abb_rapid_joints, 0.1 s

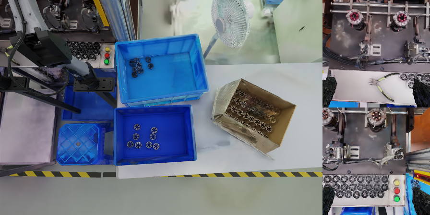R joints 16 78 98 -85 8 14, 270 -170 306, 43 -2 -90, -1 -100 2, 94. L joints 13 77 99 -84 5 11, 276 272 320, 48 1 -88, 1 -100 -1, 94. Camera -298 -542 851, 20 -4 -98, -1 -100 4
T_ROB_R: MoveAbsJ [15.8,77.8,97.9,-85.3,8.1,13.7], vmax, fine, tool0;
T_ROB_R: g_MoveTo 94.0;
T_ROB_L: MoveAbsJ [13.0,76.8,99.2,-83.7,5.4,10.8], vmax, fine, tool0;
T_ROB_L: g_MoveTo 94.0;

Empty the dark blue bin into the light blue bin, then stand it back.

T_ROB_R: MoveAbsJ [8.7,67.3,88.3,-87.7,4.9,6.4], vmax, fine, tool0;
